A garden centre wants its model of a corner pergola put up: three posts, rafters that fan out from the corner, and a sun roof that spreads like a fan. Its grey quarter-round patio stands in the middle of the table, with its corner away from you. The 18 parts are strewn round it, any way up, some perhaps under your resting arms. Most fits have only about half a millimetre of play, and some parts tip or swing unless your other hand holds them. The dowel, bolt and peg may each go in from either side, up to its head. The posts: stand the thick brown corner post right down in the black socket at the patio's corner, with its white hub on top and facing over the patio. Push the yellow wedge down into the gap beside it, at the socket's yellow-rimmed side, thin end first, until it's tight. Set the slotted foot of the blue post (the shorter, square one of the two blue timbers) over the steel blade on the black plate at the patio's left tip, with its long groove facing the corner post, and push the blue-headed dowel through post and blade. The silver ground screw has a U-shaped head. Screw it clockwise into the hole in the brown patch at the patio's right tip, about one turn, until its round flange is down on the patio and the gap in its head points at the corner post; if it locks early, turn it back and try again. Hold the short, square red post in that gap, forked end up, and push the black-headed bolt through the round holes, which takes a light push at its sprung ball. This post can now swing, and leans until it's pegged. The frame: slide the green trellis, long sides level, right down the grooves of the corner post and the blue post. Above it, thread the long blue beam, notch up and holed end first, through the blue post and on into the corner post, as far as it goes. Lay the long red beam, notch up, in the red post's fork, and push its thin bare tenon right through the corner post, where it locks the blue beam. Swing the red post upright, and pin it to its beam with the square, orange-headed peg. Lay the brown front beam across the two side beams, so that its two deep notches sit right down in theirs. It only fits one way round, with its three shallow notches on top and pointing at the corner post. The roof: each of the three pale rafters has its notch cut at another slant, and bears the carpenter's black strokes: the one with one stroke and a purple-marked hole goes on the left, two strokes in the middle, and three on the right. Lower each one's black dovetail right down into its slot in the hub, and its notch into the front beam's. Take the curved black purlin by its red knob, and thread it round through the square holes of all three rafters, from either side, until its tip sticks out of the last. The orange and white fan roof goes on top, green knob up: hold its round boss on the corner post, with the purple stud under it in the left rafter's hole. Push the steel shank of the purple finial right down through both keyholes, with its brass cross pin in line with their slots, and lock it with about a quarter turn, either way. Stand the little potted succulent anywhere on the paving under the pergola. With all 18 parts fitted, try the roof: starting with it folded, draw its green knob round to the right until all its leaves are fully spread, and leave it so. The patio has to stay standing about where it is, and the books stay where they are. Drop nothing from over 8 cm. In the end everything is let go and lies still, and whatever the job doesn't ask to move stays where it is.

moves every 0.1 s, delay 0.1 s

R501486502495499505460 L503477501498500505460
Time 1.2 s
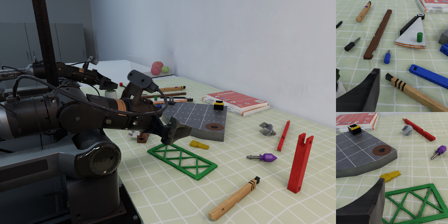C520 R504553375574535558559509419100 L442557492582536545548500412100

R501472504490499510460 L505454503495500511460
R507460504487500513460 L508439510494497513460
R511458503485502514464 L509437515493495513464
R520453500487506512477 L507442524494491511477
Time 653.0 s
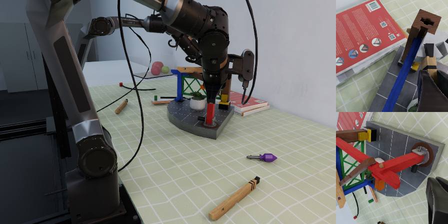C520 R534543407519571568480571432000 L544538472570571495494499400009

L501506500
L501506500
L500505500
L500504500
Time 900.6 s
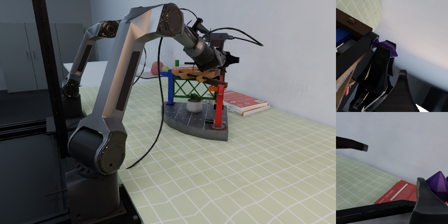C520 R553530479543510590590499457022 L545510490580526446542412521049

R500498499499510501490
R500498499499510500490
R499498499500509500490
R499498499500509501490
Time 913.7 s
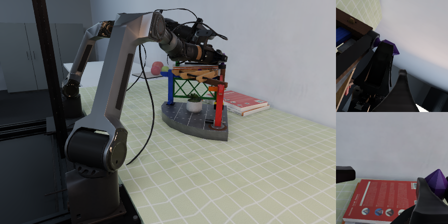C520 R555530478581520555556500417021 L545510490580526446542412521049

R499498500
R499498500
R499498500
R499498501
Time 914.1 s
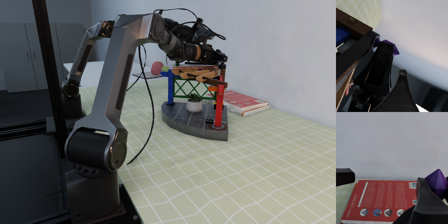C520 R556530478583520552553501415021 L545510490580526446542412521049

R499498500
R498498500
R498498501
R498498501
R499498500
R499498500
R498498501
R500499500500500500524
R502500499500500500524
R501500499500500500516
hold
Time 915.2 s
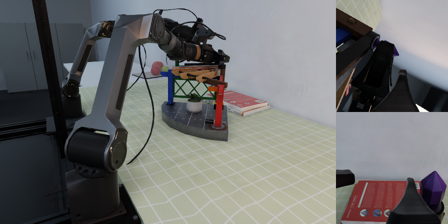C520 R556530478583520552553501415043 L545510490580526446542412521049

R498499498 L489500496507500500500
R494498496 L479501492514500499500
R485497490 L470501490521501498500
R476495484 L466497490525502497500
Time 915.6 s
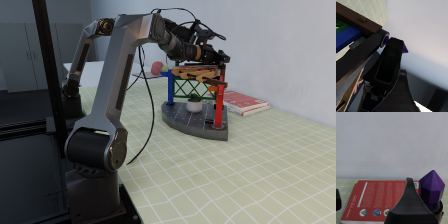C520 R556530477583520552553501415044 L540512488579530447544412515049

R476486489499496496500 L464498490527503497500
R478479497499491493500 L463501490527503498500
R484475505497486490500 L461505492526503498500
R487474510495482488500 L461507493526504498500
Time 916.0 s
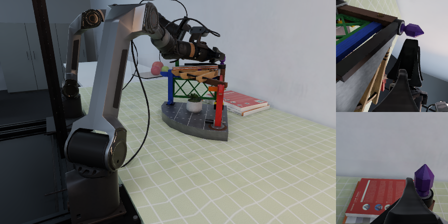C520 R549526474581517555556499417044 L528512484578542454543410490049

R488477511492480488500 L461509494526504498500
R488480510490480487500 L461510495526505498500
R488486507488481488500 L461513497526505499500
R487491504487481488500 L461515498526506499500
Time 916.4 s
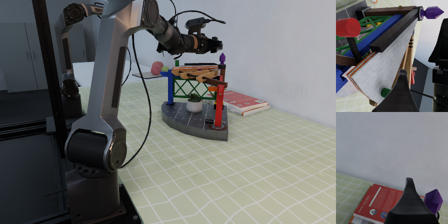C520 R546518478570512570571485431044 L514515481575553462541416464049

R490496502490487492500 L474510499519504499500
R491501499489489493500 L475511500518504499500
R491503496486489492500 L471514501520505499500
R493503496488491493500 L477510501516504499500
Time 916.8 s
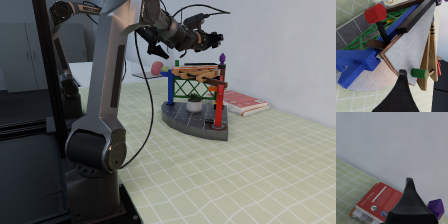C520 R543517479560514579579472445044 L504521479573561469539426446049

R494505493486491493500 L475512501518505500500
R495508490484491492500 L472514502520505500500
R495508491487492493500 L478511502516504499500
R497510487485493493500 L476513503517506499500
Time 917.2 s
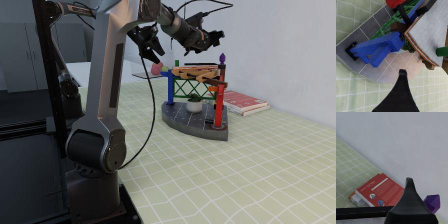C520 R542518477553521582581459458044 L494526479570567476536437431049

R499512484484494493500 L474514503519506499500
R500511486486495495500 L478512503516505499500
R502512483484496494500 L488505503511503499500
R503513480483496494500 L497499502506502498500
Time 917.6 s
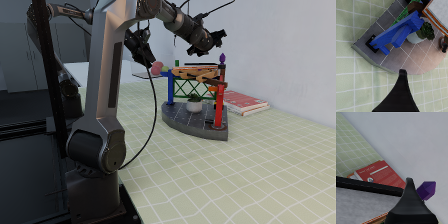C520 R543522472550530581580448470044 L486532478568571482532449421049

R503512480484498495500 L500496502504501498500
R503511482487499496500 L501497502503500498500
R503509484489500497500 L501496502503500498500
R502508486491500498500 L501496501503500498500
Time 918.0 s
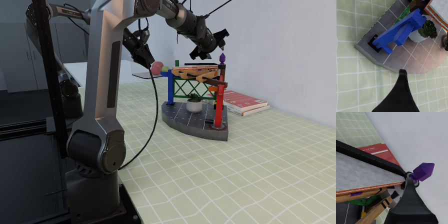C520 R545525467549540577577440482044 L485532478568571483532450419049

R502507487493500499500 L501496501503500498500
R502505488494500498500 L501496502502500498500
R502505488494500498500 L501496502502499498500
R501505488493500498500 L501496502502499498500
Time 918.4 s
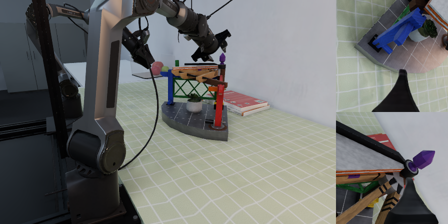C520 R546527463550544575577437486044 L485532478568571483531451419049

R501505489494499498500 L501496502502499498500
R500503492496500499500 L501496502502500498500
R499502494 L501496502502500498500
R498501496 L501496502502499498500
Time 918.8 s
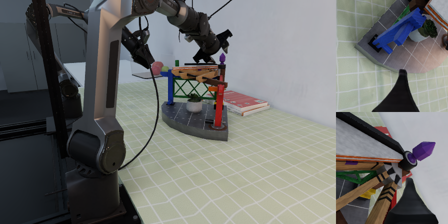C520 R547528461551546572575435489044 L485532478568571483531451419049

R498501496 L501496502502499498500
R497501496 L501496502502499498500
R497501497 L501496502502499498500
R498501497 L501496502502500498500
R497501497 L501496502502500498500
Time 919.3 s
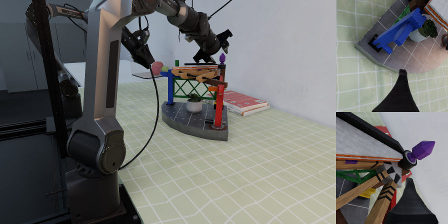C520 R547528461551547572575435489044 L485532478568572483531451419049

R497501497 L501496502502499498500
R497501497 L501496502502499498500
R497501497 L501496502
R497501497 L501496502502500498500
R498501497 L501496502502500498500
R498501498 L501497502
L501497502
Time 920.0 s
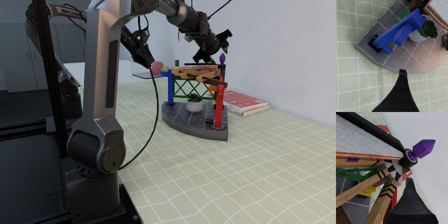C520 R547528460551547572575435489044 L485532478568571483531451419049

L501497502
L501497501
L501497502
L501497501
L500497501
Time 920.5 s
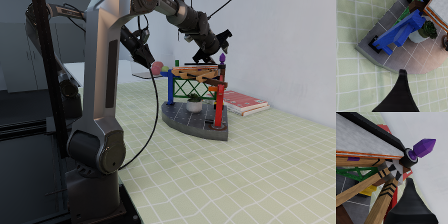C520 R546528460551547572575435489044 L486532478568571483531451418049

L500497501
L501498501
L501498501
L501498501
L501498501
L501498501
L501498501
L500498501
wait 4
R487496503501500508489
R473493507502501515489
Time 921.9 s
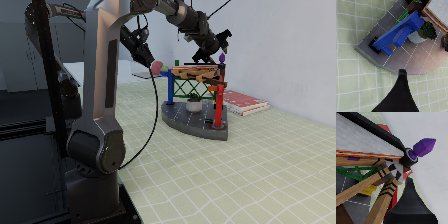C520 R546528460551548572576435490042 L485531479569571484531451418049

R463488507503503520494
R458483507505504523500
R459482504504505523500
R460484502502506523500
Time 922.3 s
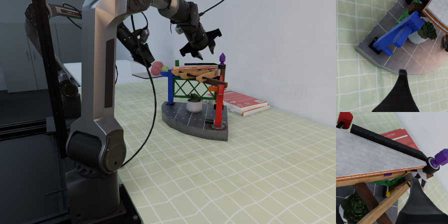C520 R533526462541557572587453487034 L485531479569571484530452418049

R462487501501507523500
R463490501500507522500
R476493501500505515500
R479498502499506513500
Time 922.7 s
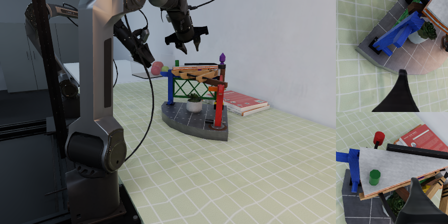C520 R519522463531565569595476481034 L485531479569571484530452418049

R481500503498506513500
R482502504498506513500
R488503505498504509500
R491507505498504507500
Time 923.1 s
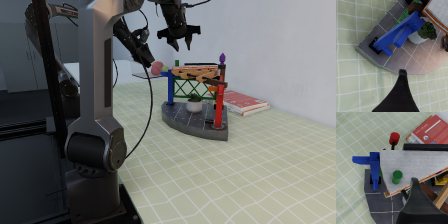C520 R512521463525570567596488476034 L485531479569571484530452418049

R493508506497504507500
R493508506497503506500
R493507505498503506500
R493506505498503505500
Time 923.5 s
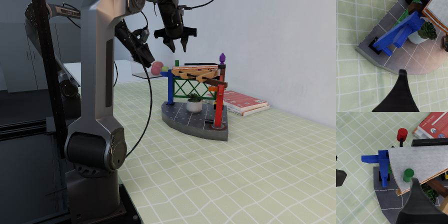C520 R509522464522573564596495473034 L485531479569571484530452418049

R494506505498503505500
R494506505498503505500
R497505504498502504500
R499504504499502502500
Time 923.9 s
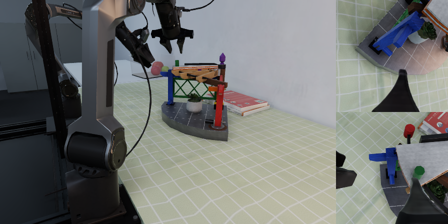C520 R505523465520576562596499471034 L485531479569571484530452418049

R501503504
R501503504
R502503503
R502503503
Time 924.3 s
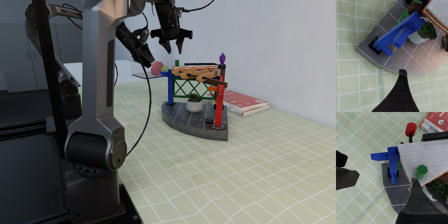C520 R505523465519576562595500470034 L485531479569571484530452418049

R503503503
R503503503
R503503503
R502503503
R502503503
R502502503
R502502503
R502502503
R502502503
R502501503
R501500502
hold
